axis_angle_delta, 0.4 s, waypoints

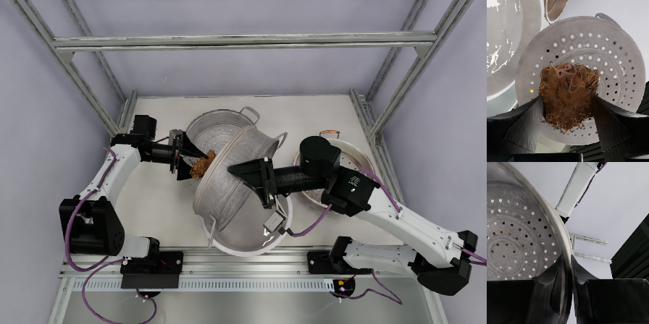R 121 20 426, -9 99 -14, -20 12 97, 9. L 233 124 265, 6 -95 -32, 41 -27 87, 64. Camera -165 -16 953, 51 2 -86, 1 -100 -2

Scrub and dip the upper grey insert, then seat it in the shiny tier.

right position: 0.0 0.0 0.1; rotation: -0.52 0.81 -0.28 0.8; gripper: 0.0
left position: -1.9 -3.6 -1.9; rotation: -0.29 -0.67 -0.68 0.4; gripper: 2.5
